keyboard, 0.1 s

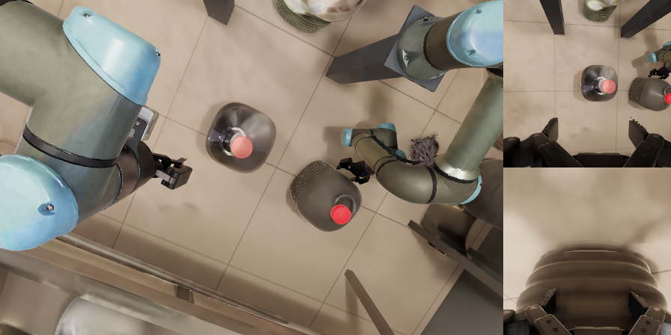R 507 1417 -365, -39 82 -41, 73 1 -68, 88. L -140 543 -96, 10 99 -5, 90 -12 -42, 87. Camera 1531, 4 97 -22, 100 -5 0

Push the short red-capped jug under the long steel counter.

R> r1 s2
